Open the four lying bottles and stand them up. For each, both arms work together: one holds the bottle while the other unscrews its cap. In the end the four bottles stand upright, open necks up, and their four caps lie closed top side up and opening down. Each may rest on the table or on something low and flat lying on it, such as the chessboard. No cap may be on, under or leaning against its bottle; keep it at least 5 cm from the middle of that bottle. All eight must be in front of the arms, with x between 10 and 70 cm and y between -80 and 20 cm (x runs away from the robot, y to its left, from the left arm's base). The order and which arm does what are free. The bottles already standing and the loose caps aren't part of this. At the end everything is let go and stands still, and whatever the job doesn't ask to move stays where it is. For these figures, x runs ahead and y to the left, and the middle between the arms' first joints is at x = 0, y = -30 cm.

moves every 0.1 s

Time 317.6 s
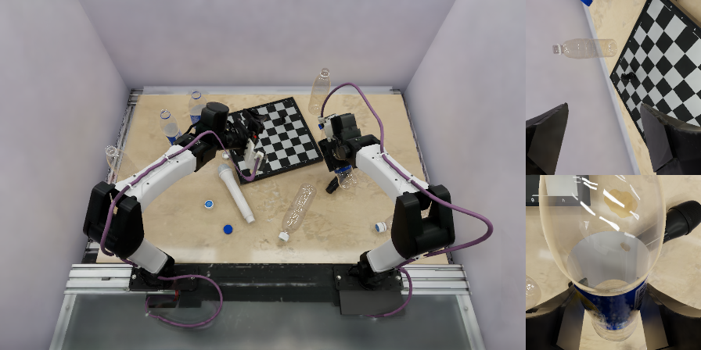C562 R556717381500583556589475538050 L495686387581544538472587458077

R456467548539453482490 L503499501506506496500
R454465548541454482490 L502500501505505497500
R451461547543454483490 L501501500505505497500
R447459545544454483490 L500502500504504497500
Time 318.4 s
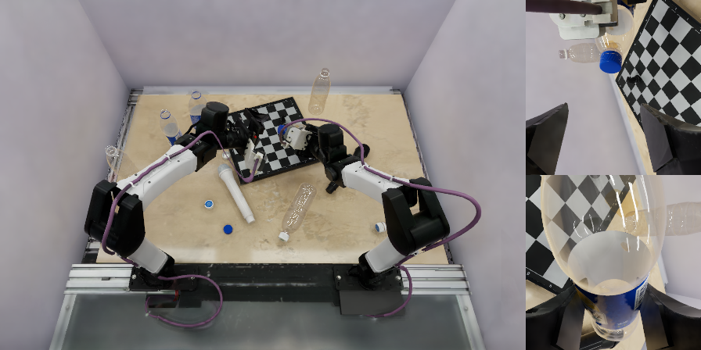C562 R537711400469550581534426559050 L496686387583542537472588462077

R470472511522480496490 L499502499502503498500
R477476506516486499490 L499502499502503498500
R481481502512490501490 L499502499502503498500
R484486500509492501490 L499502499503503498500
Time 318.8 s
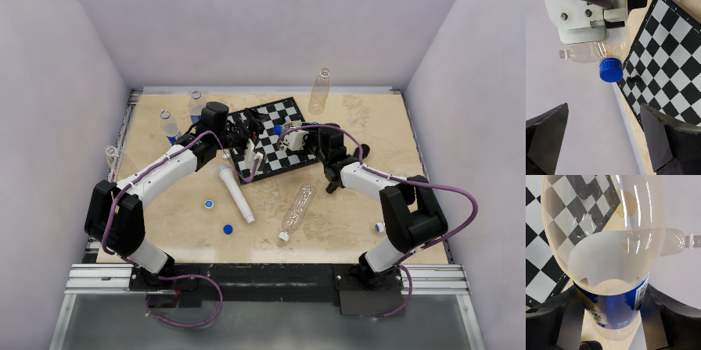C562 R533707403461542582523418552050 L496686387583542537472588462077

R485489499508493502490 L499502499502503498500
R486490499507493502490 L499502499502502498500
R485490498506494502490 L500500500502502498500
R486491498506494502490 L500500500502502498500
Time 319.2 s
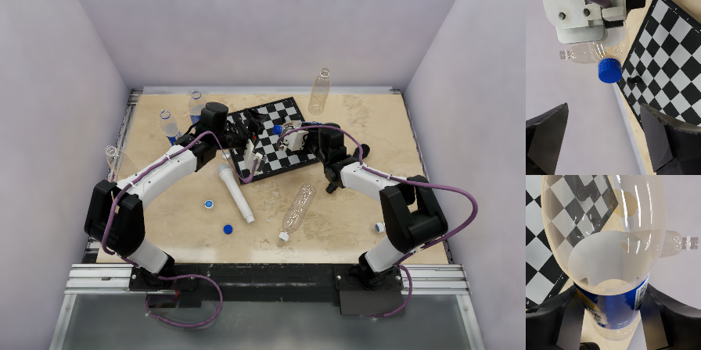C562 R533706403461541582523417552050 L496686387583542537472589463077

R486491498506494502490 L500501500502502498500
R487491498506494502490 L500501499502502498500
R486491498506494502490 L499501500502502498500
R486491498506494502490 L499502499
R487491498506494503490 L499502499
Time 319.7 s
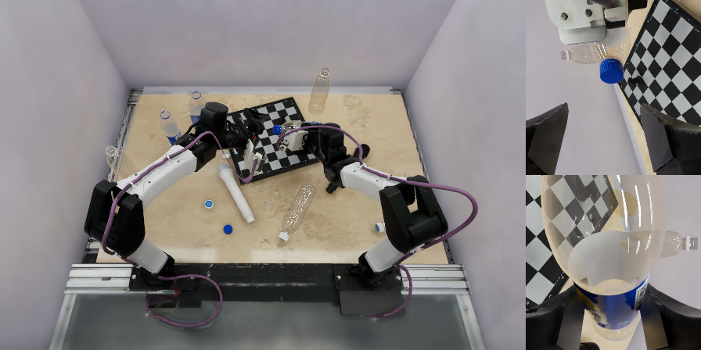C562 R533706403461541582522417552050 L496686387583541537473589463077

R487491498506494503490 L499502499
R486491498506494503490
R487491498506494503490
R487491498506494502490
R487491498506494502490
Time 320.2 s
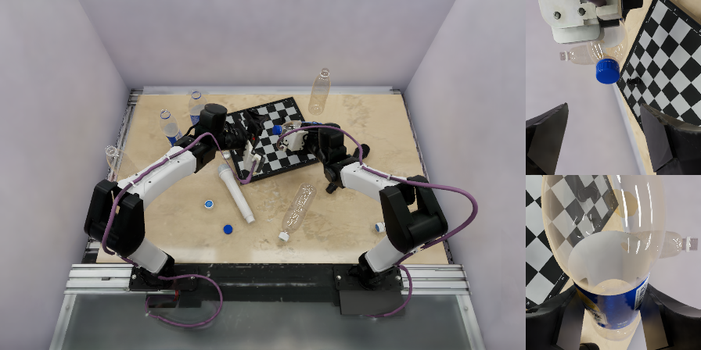C562 R533706403460541582522417552050 L496687387584540536473589464077

R487491498506495502490 L500497500
R487491498506495503490 L500498500
R487491498506495503490
R487491498506495503490
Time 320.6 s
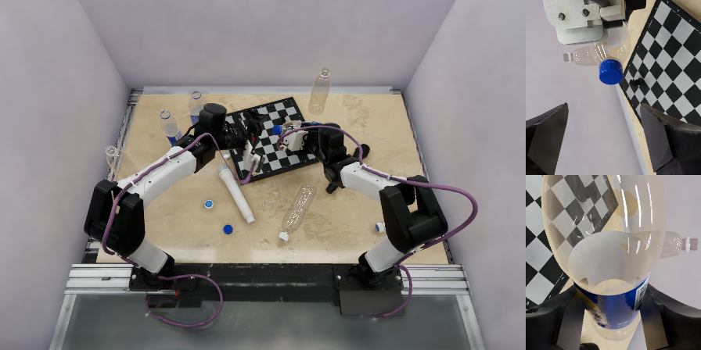C562 R533706403460541582522417552050 L496686387585539536473590465077

R487491498506495503490
R487491498506495503490
R488491499505495502490
R491490501505496502490
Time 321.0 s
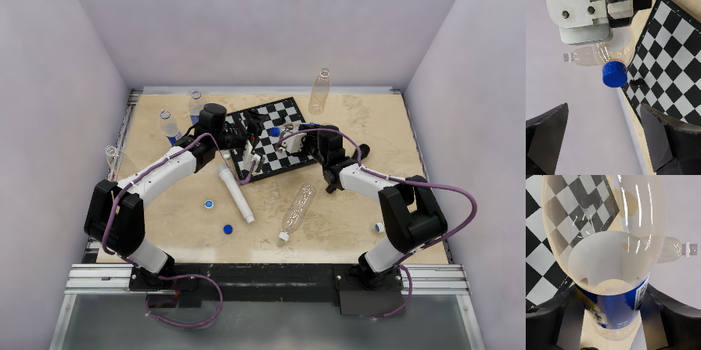C562 R531706402458539582522417551050 L496686387585539536473590465077

R495490502504497502490
R497492502504498501490
R498493502503499501490
R499494502503499501490
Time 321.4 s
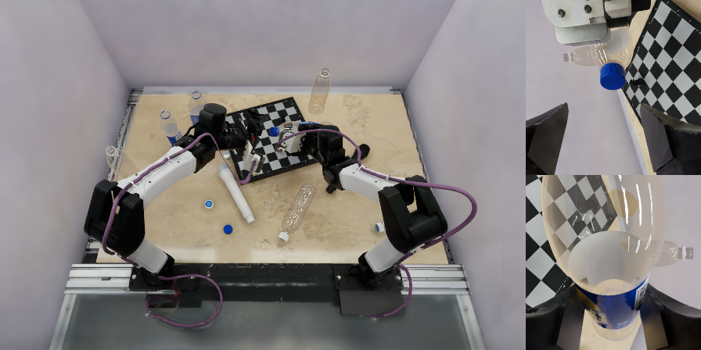C562 R530706403456538582522416550050 L496686387585539536473590465077

R499495502
R502500500500501500490 L505504501499501501500
R505505499498502499490 L511507503499502501500
R505505499498502499490 L520515506497503502500
